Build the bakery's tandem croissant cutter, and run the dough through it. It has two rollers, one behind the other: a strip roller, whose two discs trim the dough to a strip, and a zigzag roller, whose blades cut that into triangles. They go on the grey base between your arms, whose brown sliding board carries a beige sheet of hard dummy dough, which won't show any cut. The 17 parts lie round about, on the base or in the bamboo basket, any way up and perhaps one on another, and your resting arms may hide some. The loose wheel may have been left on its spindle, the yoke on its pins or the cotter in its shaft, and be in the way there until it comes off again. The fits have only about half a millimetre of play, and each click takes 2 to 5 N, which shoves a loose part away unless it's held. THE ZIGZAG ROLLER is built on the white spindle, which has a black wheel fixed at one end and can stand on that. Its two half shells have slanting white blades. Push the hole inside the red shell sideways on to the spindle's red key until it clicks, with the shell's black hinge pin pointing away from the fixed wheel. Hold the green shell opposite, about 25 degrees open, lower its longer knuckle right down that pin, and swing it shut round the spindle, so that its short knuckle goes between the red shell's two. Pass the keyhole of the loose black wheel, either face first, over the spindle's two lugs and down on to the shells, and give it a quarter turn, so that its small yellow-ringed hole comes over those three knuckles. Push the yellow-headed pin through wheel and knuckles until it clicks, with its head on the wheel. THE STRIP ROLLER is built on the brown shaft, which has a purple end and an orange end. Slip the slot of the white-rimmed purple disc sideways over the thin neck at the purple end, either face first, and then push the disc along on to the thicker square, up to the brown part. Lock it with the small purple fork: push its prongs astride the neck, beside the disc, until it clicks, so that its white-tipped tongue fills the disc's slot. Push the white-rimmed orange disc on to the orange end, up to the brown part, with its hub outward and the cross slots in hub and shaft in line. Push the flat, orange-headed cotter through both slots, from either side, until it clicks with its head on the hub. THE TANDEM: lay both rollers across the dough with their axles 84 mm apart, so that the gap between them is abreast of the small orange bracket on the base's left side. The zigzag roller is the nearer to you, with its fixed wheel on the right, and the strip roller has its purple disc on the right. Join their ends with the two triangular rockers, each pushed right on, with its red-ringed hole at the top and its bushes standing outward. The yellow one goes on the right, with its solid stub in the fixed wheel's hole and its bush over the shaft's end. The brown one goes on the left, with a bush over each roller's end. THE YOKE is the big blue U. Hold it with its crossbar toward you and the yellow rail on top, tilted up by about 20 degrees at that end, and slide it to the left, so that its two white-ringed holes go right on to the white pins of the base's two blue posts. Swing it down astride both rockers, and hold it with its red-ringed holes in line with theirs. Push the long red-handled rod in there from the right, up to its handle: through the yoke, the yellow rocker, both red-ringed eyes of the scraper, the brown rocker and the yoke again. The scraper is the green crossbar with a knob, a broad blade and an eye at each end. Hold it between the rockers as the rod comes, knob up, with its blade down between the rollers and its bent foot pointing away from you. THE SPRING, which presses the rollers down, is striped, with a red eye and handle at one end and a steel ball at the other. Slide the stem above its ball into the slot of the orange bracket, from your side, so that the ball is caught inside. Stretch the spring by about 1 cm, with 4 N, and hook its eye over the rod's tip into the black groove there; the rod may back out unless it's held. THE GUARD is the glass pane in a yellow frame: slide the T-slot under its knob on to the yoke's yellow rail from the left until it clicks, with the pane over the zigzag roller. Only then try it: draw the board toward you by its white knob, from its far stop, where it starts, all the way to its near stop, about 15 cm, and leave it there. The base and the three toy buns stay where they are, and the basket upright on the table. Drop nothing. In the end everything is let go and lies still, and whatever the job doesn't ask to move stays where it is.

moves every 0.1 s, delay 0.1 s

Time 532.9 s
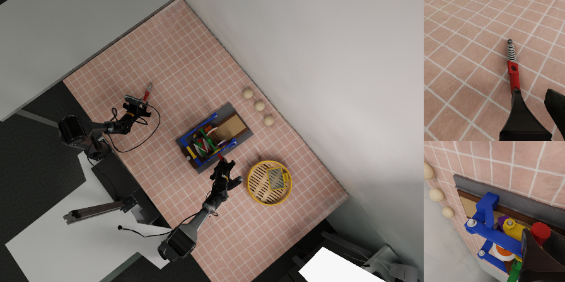C582 R517831276508577564428549450018 L415842354525565572593505463031

L491500500
L493500500
L493500499
L494500499
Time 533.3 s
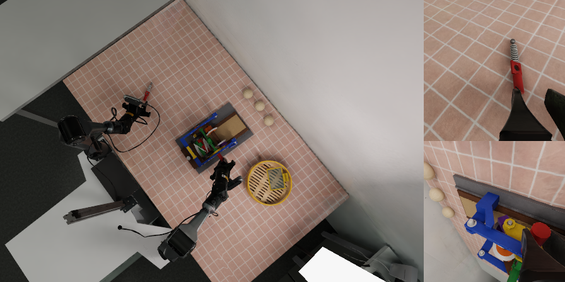C582 R517831276508577564428549450018 L414843354524565572593506464031

L496499500
L498499501
hold
hold
